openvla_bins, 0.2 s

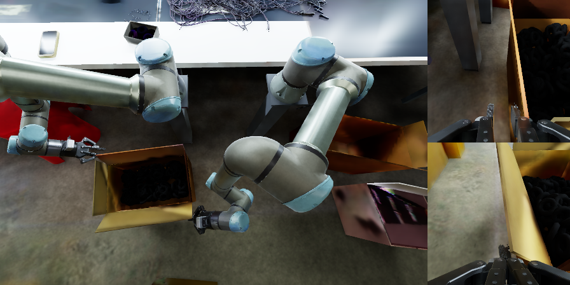R -111 385 879, -72 25 65, -7 -95 29, 0. L -595 51 928, 65 14 75, 14 95 -30, 24. Camera 1296, 3 -30 -95

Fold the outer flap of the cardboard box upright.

125 103 120 128 128 128 0 129 138 122 128 128 128 70
